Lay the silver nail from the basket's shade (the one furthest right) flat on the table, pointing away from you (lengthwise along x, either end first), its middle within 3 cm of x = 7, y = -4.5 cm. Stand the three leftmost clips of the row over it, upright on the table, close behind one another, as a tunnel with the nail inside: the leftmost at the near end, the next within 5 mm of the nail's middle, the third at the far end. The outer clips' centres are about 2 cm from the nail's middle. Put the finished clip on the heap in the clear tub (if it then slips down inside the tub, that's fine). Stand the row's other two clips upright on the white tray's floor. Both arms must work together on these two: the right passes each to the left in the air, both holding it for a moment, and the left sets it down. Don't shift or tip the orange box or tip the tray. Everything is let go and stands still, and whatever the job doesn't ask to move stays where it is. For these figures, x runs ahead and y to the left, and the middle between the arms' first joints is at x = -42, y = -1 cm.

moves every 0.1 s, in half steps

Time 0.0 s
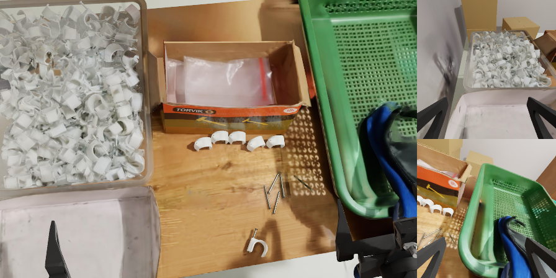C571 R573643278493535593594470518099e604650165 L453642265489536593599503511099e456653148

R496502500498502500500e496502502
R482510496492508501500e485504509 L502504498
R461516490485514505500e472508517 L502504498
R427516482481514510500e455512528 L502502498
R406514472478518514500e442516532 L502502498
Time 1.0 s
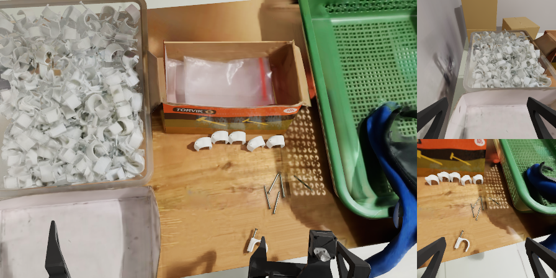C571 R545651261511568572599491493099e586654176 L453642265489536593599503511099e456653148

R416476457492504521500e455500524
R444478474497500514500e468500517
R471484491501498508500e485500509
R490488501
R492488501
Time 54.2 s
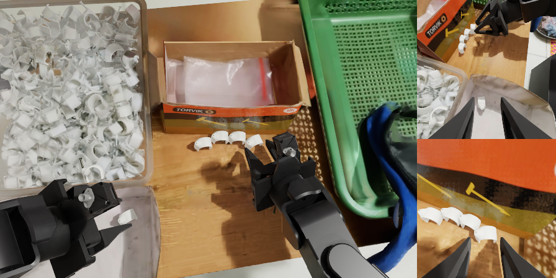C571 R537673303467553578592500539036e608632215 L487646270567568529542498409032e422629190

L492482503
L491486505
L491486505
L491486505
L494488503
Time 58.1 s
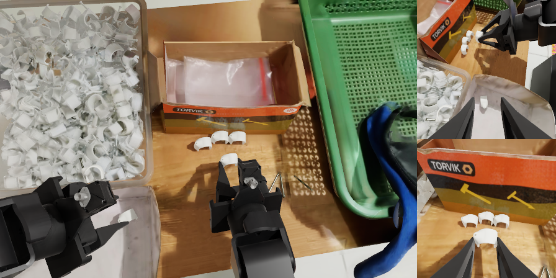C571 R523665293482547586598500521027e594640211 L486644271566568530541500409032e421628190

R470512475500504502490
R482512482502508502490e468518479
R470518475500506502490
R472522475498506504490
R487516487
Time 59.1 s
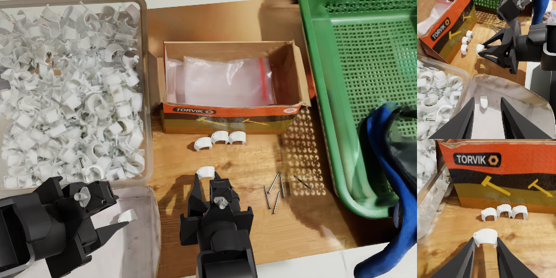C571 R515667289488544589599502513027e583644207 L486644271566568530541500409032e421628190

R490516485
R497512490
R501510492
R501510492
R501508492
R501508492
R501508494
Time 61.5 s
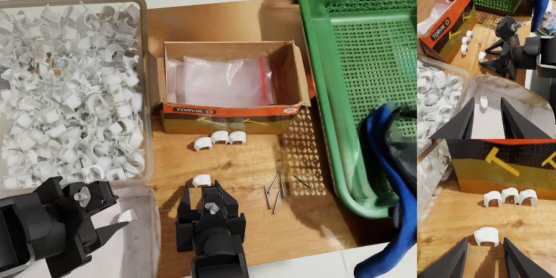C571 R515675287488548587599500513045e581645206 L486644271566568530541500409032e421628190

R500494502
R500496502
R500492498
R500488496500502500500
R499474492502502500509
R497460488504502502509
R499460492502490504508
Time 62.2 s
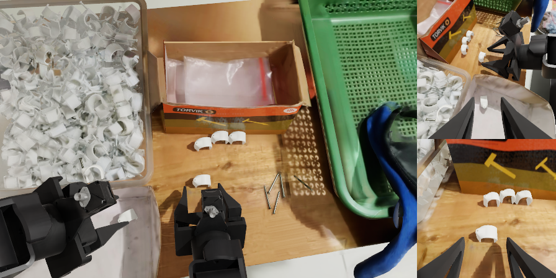C571 R514671285489549587599500513053e583645206 L486644271566568530541500409032e421628190

R506470499500480502500
R523480508500472500500
R522482516500466500500
R518480518500466500500
R514480518500466500500
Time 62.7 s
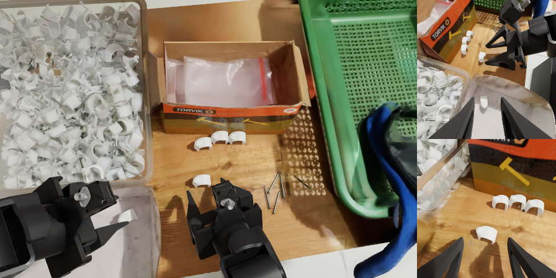C571 R516670285465552577591501541055e597640210 L486644271566568530541500409032e421628190

R509482515500464500500
R510486517500464500500
R512490519500466498500
R512496519498466496500
R516506520497466494500
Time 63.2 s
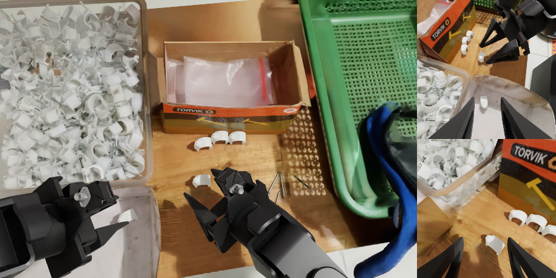C571 R513667286438553558570504571055e608631217 L486644271566568530541500409032e421628190

R524510523499468492500
R524510525499468492500
R522512522497468494500
R522510524497470492500e500460538
R523512527497470492500
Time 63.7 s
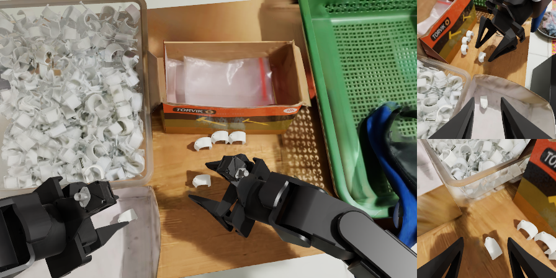C571 R513667286423555533542504591055e610620227 L486644271566568530541500409032e421628190

R520510524497468494500
R518512524497470492500
R514510520497470492490
R503510510499466494490
R501512512499468492487
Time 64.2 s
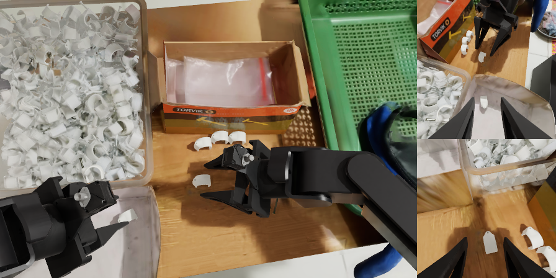C571 R515668286419558504509505599044e605610237 L486644271566568530541500409032e421628190

R507512515499472492494
R507508515499482494494
R507506515499492494500
R505506509
R501504506
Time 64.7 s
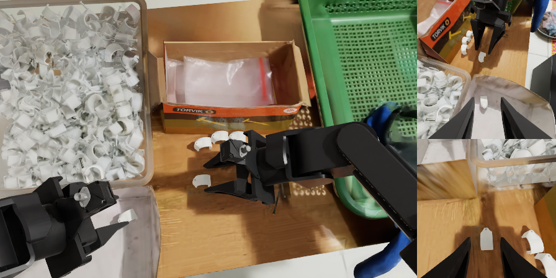C571 R516669288421561494496506600037e597604243 L486644271566568530541500409032e421628190

R498500504
R498500504
hold
hold
hold
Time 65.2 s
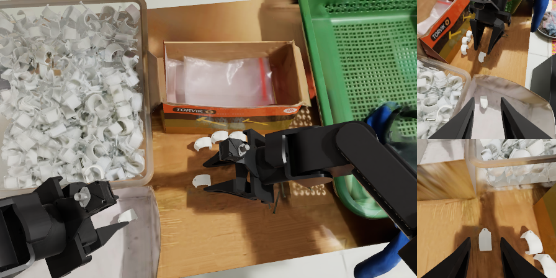C571 R516669288421561494497506600037e597604243 L486644271566568530541500409032e421628190

hold
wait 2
R500506498504496498500
R502514498509494495500
R502518498511494493500
R500518498513494493500
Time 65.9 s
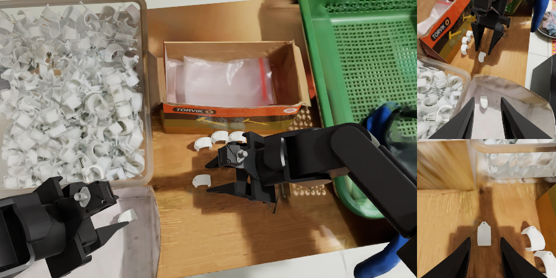C571 R517673289424565495494500600037e596604244 L486644271566568530541500409032e421628190

R496510496510494497500
R493506493506494499500
R491500493
R491496493
R492494495502500502471
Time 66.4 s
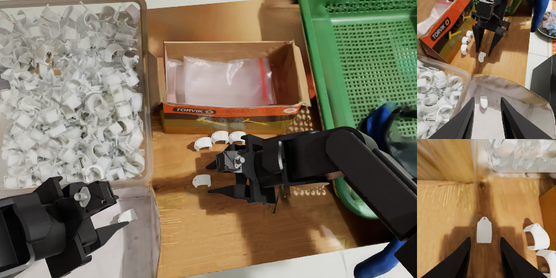C571 R518675289426567496492496600031e596604244 L486644271566568530541500409032e421628190

R494494497502500502471
R495494493500498502484
R497496494500498502493
R496496496500498502493
R498498496500500502493
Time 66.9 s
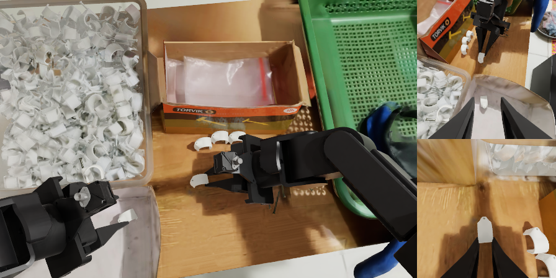C571 R517674288426567496491496600016e596604244 L486644271566568530541500409032e421628191

R500492498
R498484498496502502490
R505462494494502503490 L510500503500506498500
R511444493494504503490 L521502506500510498500
R512432485 L541504514500516498500
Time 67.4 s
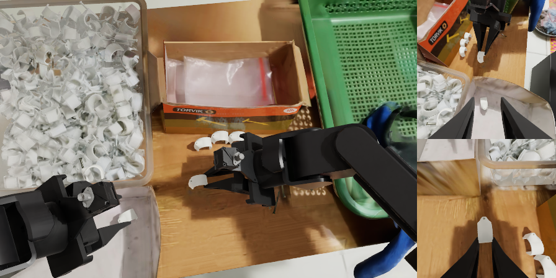C571 R516667286425566494493501600016e600603243 L488643271568568528537501407032e421627193

R508432477502498500490 L552510518498522498500
R501438470 L562508519498522496500
R499448472 L552508518498518496500
R502456478 L539510512496514498500
R506466484 L533510511496512500500
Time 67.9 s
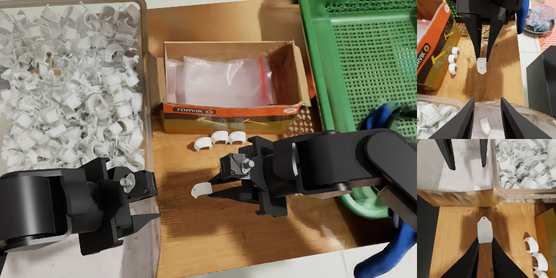C571 R516654280425566493491500600016e609601240 L498644274572567516521501402032e427625203

R505474488 L531508509498510500500
R505478492500500500490 L527506509498508498500
R505480494 L523506506498506498500
R506488501 L517506506498504500500
R506486501 L520504504500506500500
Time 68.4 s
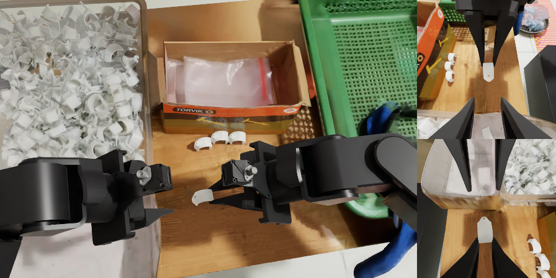C571 R516650277425566492491501600015e611600240 L502645275574567512515500401032e430623207

R506482501502500498490 L524504504500506500500
R506480501 L525504507500506498500
R506482503e509500495 L522504504500506498500
R506490503e507504495 L514504503
R506494505 L510502501
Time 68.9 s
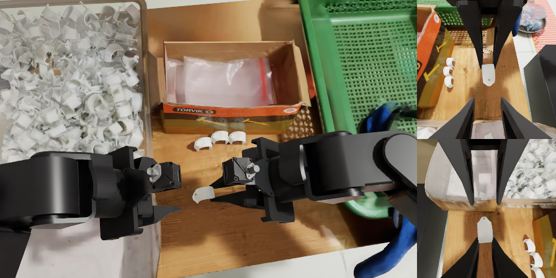C571 R516646278426567493490499600015e612599240 L505645276574566510512501401032e432623209

R506504499 L510502501
R506506501 L510502499
R506504501 L508502501
R506504501 L504500500
R506504501
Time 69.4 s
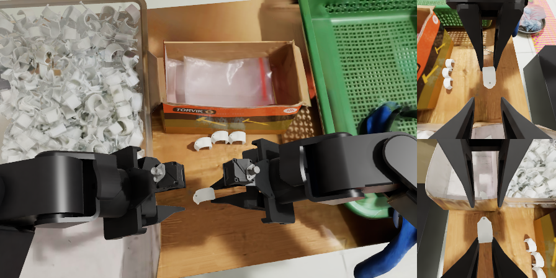C571 R517647277426567493491500600015e613600239 L506645276575566509511501401032e433623210

R506502503
hold
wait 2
L510500499500498500500
L518502498498494500500
L517500494
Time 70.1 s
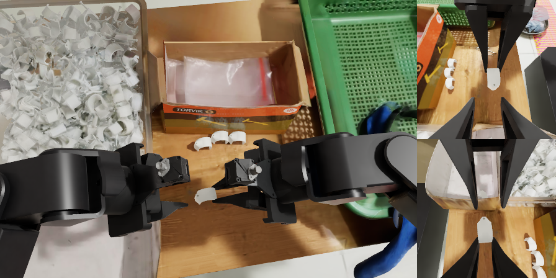C571 R517647277426567493491500600015e613600239 L507645277574566511514500401032e434623210

L517500490502500500500
L515504490500496500500
L519506488
L520506486498498498500
L517506492
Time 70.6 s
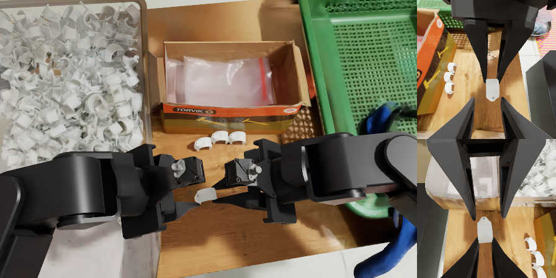C571 R517647277426567493491500600015e613600239 L511645277573567513517501401032e436625210

L517506492500496498500
L513508491
L507506487
L499504492
L499502494
L499504494
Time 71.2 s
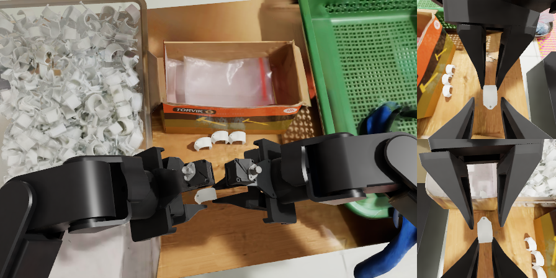C571 R517647277426567493491500600015e613600239 L513645277573567514518501402032e437626210

L499504494
L499504494
L498502496500500500476
L498500500500500500476
L496500500500500500487
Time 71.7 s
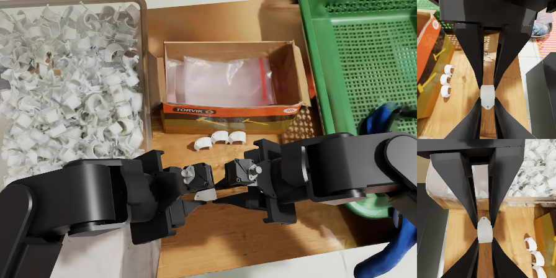C571 R517647277426567493490500600015e613600239 L513646276573567514518500402015e437627209

L496500500500500500494
L498500500500500500494
L500500500500500500494
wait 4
R500500500500500500518
R500500500500500500518
R500500500500500500515
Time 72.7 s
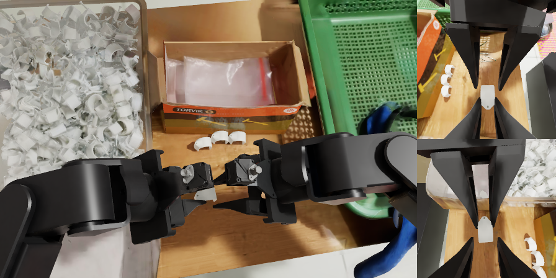C571 R517647277426567493490500600030e613600239 L513645276573567514518500402015e437627209

hold
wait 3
R506500501 L492500499
R512500501 L482498498
R526500503 L454496493500494500490
R534500504 L429494491500486502490
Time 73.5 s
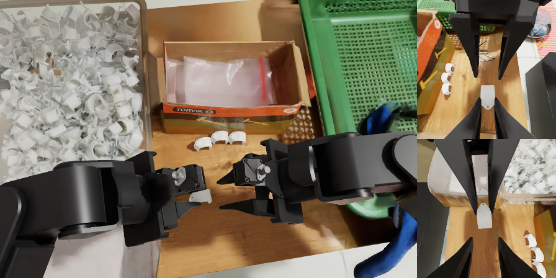C571 R520647277426567493490500600031e615599239 L509645275573566515520500402015e434627206

R526498505 L413500487500478502490
R516500504 L417500483500476500490
R504500500 L436500481500478500490
R504500500500504500500 L437508483502480500490
R506502503500510500500 L435518485504480500490
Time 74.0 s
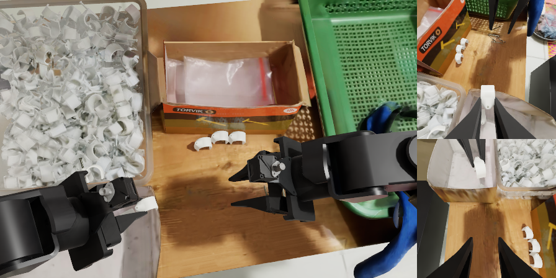C571 R524647279426567495493500600031e617599237 L492646272570566529539500408015e425630193

R504502498500510500500 L439522488500482502490
R497500488500514502500 L449536491500486502490
R495498489500520504500 L456546497502490500490
R498500484500518504500 L458552494498492500490
R499502486500524502525 L454566497496490504490
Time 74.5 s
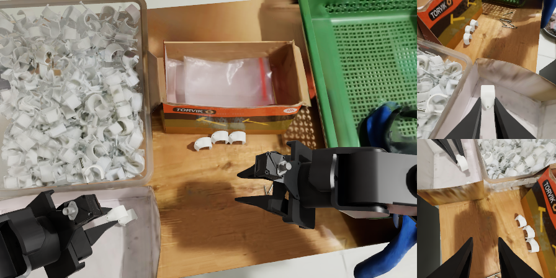C571 R526649281427567510514500599036e622602232 L482655270566565537547502412015e422632184

R497498488500530504525 L454570499496490502490
R494494481500516504515 L468552497494494499490
R494496481502518504500 L478548496496496502490
R497496494502530504500 L486544503
R500500482500532504500 L490550499
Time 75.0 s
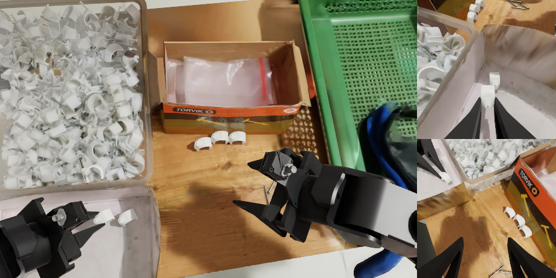C571 R528649282431566531541500591055e626609225 L476667270565566539549503413015e422633181

R498504480500534502500 L492552497494498499490
R494496483502534504500e494550463 L500538498
R490494483503532506500e485552466 L504528498
R488496485501532508500 L506514499
R484498482501532506500 L504510498
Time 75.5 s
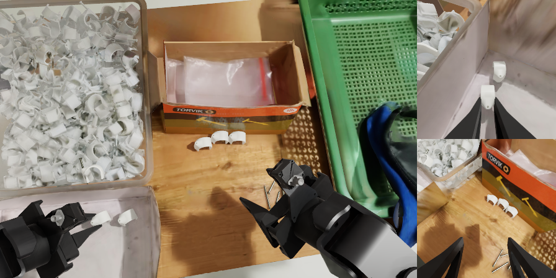C571 R533652282448565555571498570055e625619217 L475672271564566539550501414015e422634181

R489498489501534506500 L506506499
R489502487499532508500 L504506498
R493504491501534506500 L506506499
R495504493501534506500 L506506499
R491506491499534506500 L504506500
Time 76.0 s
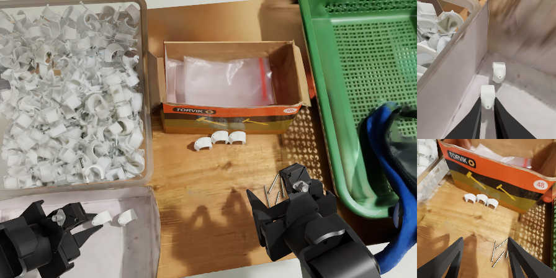C571 R537654283470563571591497541055e617628213 L475673271565566538550501414015e423634181

R495506491501534506500 L502504500
R493510493501534506500
R497516492498536504500
R496518496498534502500
R500526498498534502500e439534490
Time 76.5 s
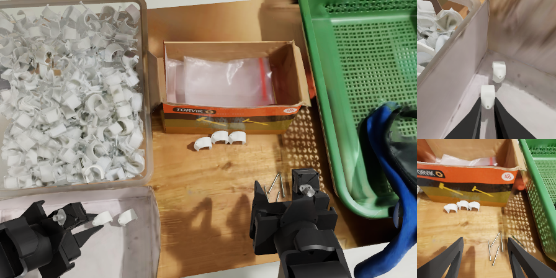C571 R540653284494560580600499508055e606635212 L475673270565566538551500414015e423634181

R508534499498538500500e439532486
R512538499496540502500
R516532506496538500500
R521528508498540500500
R519528510498540500500
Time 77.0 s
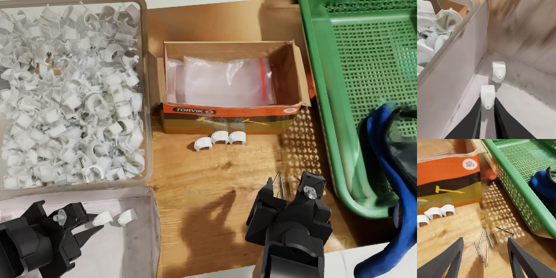C571 R547659284523559577596500472055e593641210 L475673270565566538550500414015e423634181

R517526510498540500500e427524482
R519524514500540500500e422526476
R518536504495542506500
R520542498494540499500
R522534504496538498500e423508488
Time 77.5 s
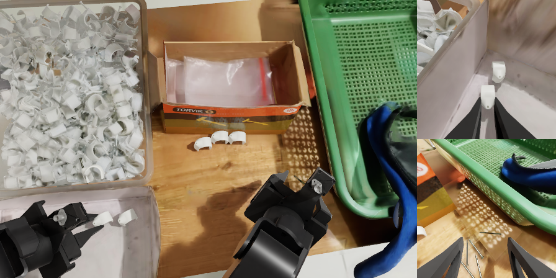C571 R554664286549557566580500440055e579644208 L476673270565566538550500414015e423634181

R517530514498530498500e427508484
R507538507493522505500
R506532503494510501500
R505520507e473504487
R497516508e469506485
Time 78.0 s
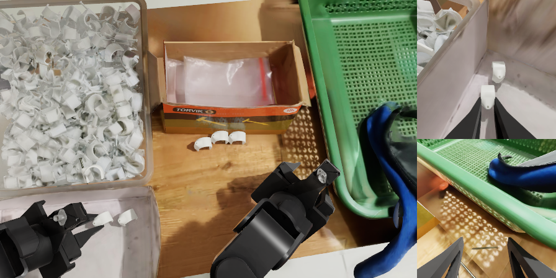C571 R559668290558556559572500430055e570645206 L476673270565566538550500414015e423634181

R490524499495502506500
R492530495494500501500
R496526498
R492520497
R490518497
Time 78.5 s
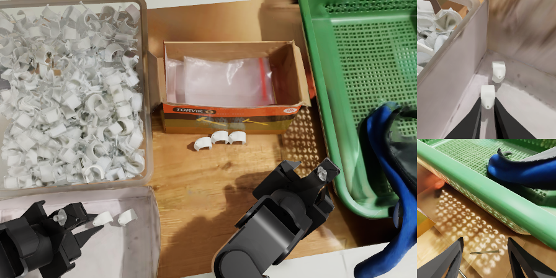C571 R560671291558557559571500430055e567646205 L476673270565566538550500414015e423634181

R490520499
R490518497
R486512495
R484508494
R486508495
R486508495
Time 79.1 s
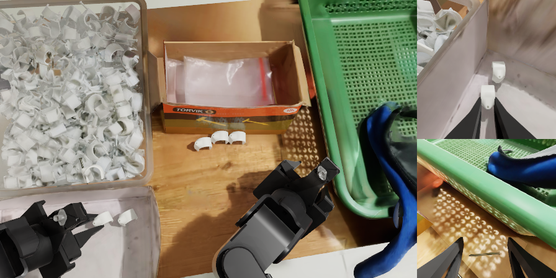C571 R560672291558557558571500430055e567646204 L476673270565566538550500414015e423634181

R486508495
R488508495
R494506497
R498504498
hold
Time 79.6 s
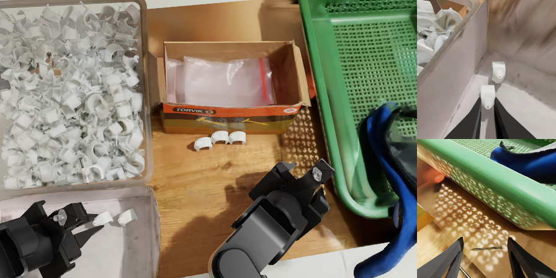C571 R559673290557558558571499430055e566646204 L476673270565566538550500414015e423634181

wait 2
R500500498
R501502494
R501502492498502500500
R501500492
R500496498
R500500500500500498500
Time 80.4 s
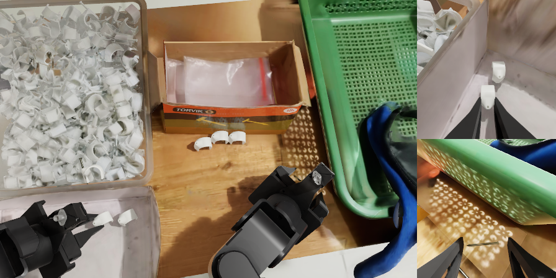C571 R559675289557560556571498429055e566646203 L476673270565566538550500414015e423634181

R500500500
R498502502
R498502502
R498504500
R500506500
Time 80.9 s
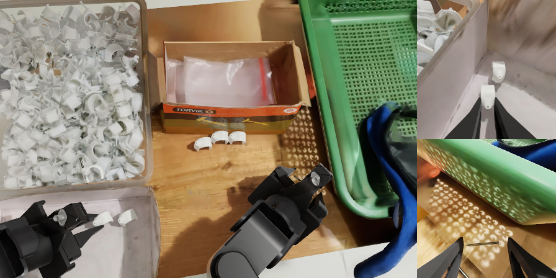C571 R559675289558558557571498429055e566646203 L476673270565566538550500414015e423634181

R500506500
R500500500
hold
hold
R502498500
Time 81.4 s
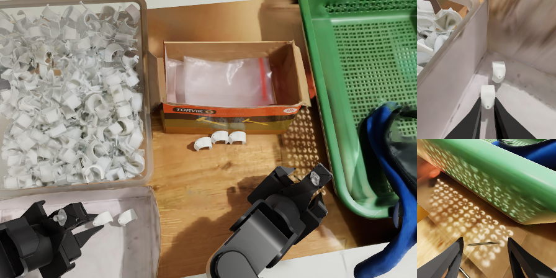C571 R559675289558559556571498429055e565646203 L476673270565566538550500414015e423634181

R502496500
hold
hold
hold
R500494502
R500492502
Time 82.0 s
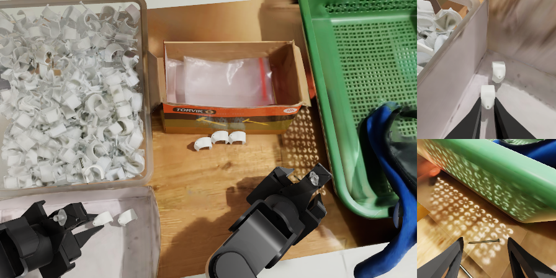C571 R558675288558559556571498429055e565646203 L476673270565566538550500414015e423634181

R503492506504500498500
R505494509
R505500507
R504502504
R506502503
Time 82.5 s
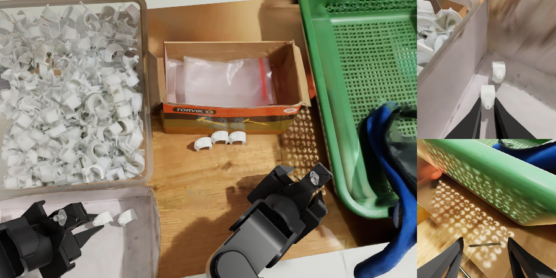C571 R559675289558558557571498430055e565646203 L476673270565566538550500414015e423634181

R504502500
hold
hold
hold
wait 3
R500502502
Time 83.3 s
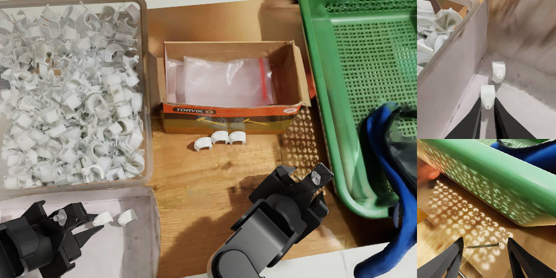C571 R559675289559558557571498429055e566646203 L476673270565566538550500414015e423634181

R498504500500498502500
R498506500
R498504500
R500504498
R500504498
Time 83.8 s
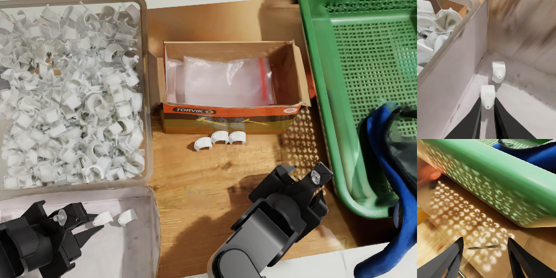C571 R559675290558557558571499430055e565646203 L476673270565566538550500414015e423634181

R500504498
R500504498
R500504498
R500504498
R500504498
R500504498
R500504498
R500504498
R500504498
R500504498
R500504498498500502480
R500506498498500502480
R502504496498500500488
R502504496
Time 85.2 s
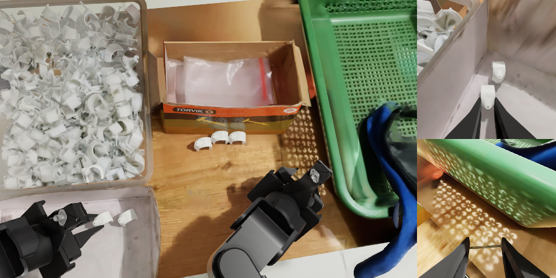C571 R559675290557558558572499430040e565646203 L476673270565566538550500414015e423634181

R502504496
R502504496
R502504496500500500506
R500504496
R499500494
